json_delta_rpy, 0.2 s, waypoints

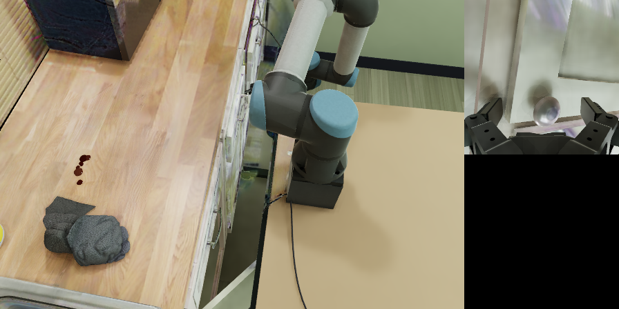R 246 -400 -252, 85 52 -11, -53 83 -18, 85. Camera 136 656 959, 9 -55 -83, -99 -16 0

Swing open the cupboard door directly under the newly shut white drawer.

{"arm": {"position": {"x": 0.3, "y": 1.4, "z": -2.4}, "grip": 1.00}}
